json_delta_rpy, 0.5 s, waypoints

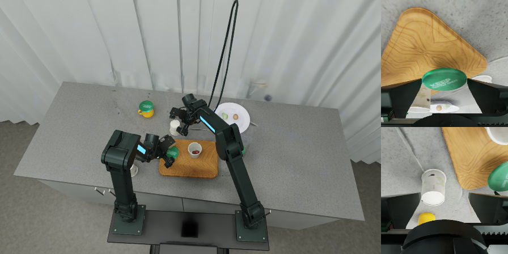R 454 61 124, 9 38 -92, -94 33 4, 78. L 318 131 73, 37 -42 -83, 76 65 1, 83. Camera -150 -9 1169, 50 3 -87, 5 -100 0

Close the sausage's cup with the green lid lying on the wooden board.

{"right": {"position": {"x": 39.9, "y": 31.3, "z": -24.1}, "rotation": {"roll": 13.5, "pitch": -7.4, "yaw": 10.1}, "grip": 1.00}, "left": {"position": {"x": 10.0, "y": -86.8, "z": 66.9}, "rotation": {"roll": -0.6, "pitch": 0.0, "yaw": 5.8}, "grip": 0.89}}
